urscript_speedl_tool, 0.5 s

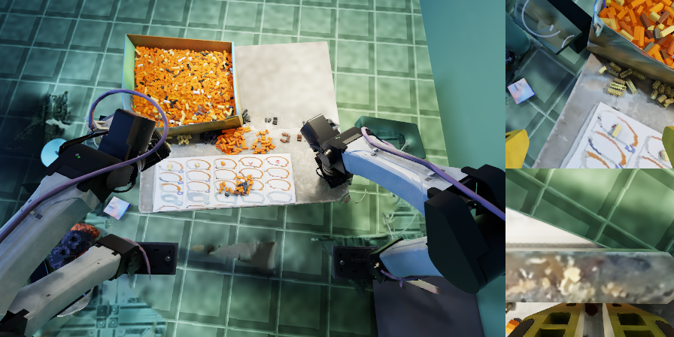R 217 712 182, 26 96 11, 40 0 -92, 12. L -286 595 193, -28 86 43, 84 0 54, 94. Camera 725, -1 97 25, 100 1 0

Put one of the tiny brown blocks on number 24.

speedl(in_tool([0.000, 0.000, 0.000, 0.00, 0.00, 0.00]), a=5) # right
rq_move(255) # right
speedl(in_tool([0.000, 0.000, 0.000, 0.00, 0.00, 0.00]), a=5) # left
rq_move(0) # left
